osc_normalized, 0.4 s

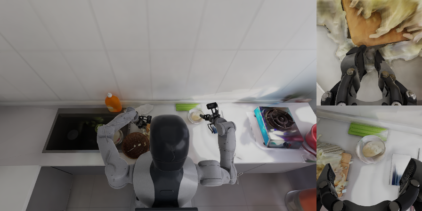R 459 -352 292, 78 20 -59, 24 -97 -2, 121. L 478 159 12, -4 -41 -91, -99 10 0, 14. Camera -147 36 1379, 53 -1 -85, -1 -100 0

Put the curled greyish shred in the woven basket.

[0.000, 0.000, 0.000, 0.000, 0.000, 0.000, -1.00, -0.003, 0.007, 0.193, -0.006, -0.006, 0.009, 0.88]
